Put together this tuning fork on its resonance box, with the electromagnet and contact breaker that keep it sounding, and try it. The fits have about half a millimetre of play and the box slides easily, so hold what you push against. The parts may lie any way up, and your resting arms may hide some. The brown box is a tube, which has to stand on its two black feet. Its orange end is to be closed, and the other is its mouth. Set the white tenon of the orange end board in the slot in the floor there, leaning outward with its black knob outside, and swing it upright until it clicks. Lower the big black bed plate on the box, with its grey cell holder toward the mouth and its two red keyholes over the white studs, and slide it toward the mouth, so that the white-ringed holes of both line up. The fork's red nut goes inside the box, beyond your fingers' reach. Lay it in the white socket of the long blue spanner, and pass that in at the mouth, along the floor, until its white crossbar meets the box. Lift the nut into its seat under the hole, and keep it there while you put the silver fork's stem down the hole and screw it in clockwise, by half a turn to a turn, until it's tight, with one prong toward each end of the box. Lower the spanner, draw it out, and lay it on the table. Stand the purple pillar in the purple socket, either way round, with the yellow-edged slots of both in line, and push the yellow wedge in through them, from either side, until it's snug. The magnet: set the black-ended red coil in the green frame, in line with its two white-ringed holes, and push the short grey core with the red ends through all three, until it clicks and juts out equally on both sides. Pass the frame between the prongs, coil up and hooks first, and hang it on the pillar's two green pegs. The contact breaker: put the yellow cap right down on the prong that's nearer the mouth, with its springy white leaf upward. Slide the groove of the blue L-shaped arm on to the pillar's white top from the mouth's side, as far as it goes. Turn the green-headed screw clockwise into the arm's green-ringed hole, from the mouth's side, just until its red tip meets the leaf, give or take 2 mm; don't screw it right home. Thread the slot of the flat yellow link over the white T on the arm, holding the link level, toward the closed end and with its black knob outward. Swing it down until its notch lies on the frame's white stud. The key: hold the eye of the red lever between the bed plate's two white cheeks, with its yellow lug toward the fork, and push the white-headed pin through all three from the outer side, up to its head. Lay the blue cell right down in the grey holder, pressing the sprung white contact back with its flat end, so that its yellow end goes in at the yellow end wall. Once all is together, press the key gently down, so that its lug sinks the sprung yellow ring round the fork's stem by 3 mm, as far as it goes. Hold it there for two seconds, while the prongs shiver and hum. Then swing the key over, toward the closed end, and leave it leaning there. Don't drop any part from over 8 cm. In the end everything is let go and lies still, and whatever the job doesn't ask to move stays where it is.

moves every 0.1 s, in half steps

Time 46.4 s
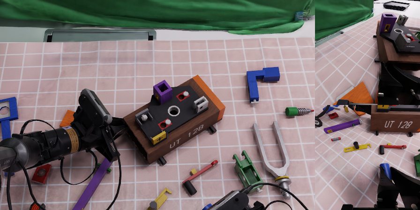C560 R526709305458572556580499560023 L482706354571550549556501417007

R443420522496490506490
R418410532492486507490
R401410541490482507490
R397412546490480503490
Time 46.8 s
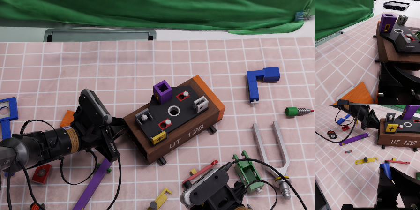C560 R513696310452573549575505566023 L482706354571550549556501417007

R412428555490486499490
R432446557489492493490
R448460558491496489490
R459466565491500487490
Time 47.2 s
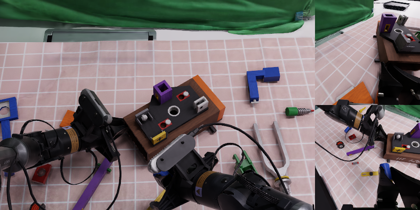C560 R501688319451577541571507570023 L482706354571550549556501417007

R463468575491506487490
R471470572493508488490
R480474578495512486490
R488478577495514486490
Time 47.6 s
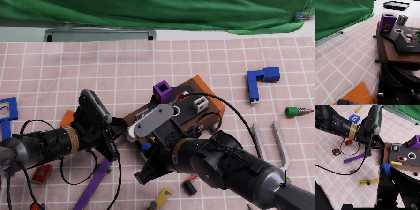C560 R495685330458582539573505568023 L482706354571550549556501417007

R493482575495516486490
R500486554497512490490
R505494546497512492490
R505498542498512494490
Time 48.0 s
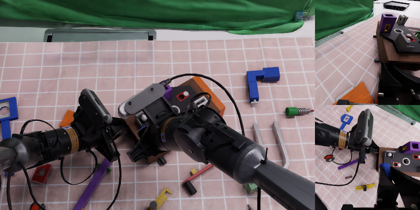C560 R494685338466586538578503563023 L482706354571550549556501417007

R505498542498512494490
R507496538500512496490
R506496534502510496490
R506494530502508496490
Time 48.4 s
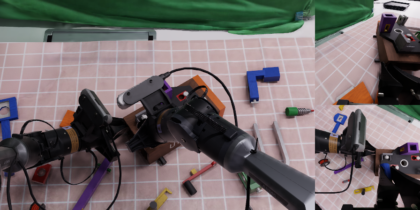C560 R495686342470587538581502559023 L482706354571550549556501417007

R504494530502508496490
R506492530502508498490
R506492530502508498490
R506490524502506498490
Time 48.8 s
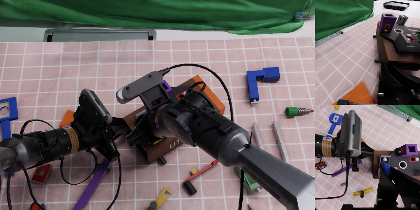C560 R495687345473588538582501557023 L482706354571550549556501417007

R505488518
R503488514
R503488514
R503486514
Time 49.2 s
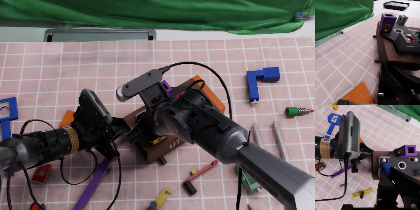C560 R495687346473588538583501556023 L482706354571550549556501417007

R503490510
R502494506
R502498502
hold
